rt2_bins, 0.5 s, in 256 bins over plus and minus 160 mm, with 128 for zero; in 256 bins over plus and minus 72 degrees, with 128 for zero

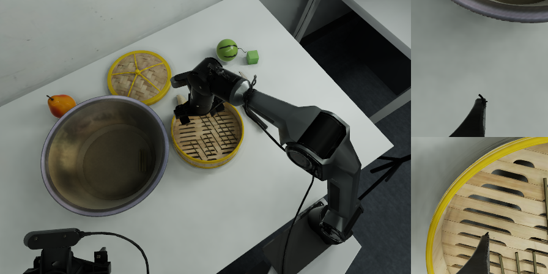R 425 -163 89, 7 5 -100, -16 -98 -6, 74. L 248 233 182, 34 -9 -94, -48 -87 -9, 77. Camera 144 1 783, 29 -20 -94, -54 -84 1

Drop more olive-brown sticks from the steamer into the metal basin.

0 128 110 109 124 135 138 66 128 128 128 128 128 128 55
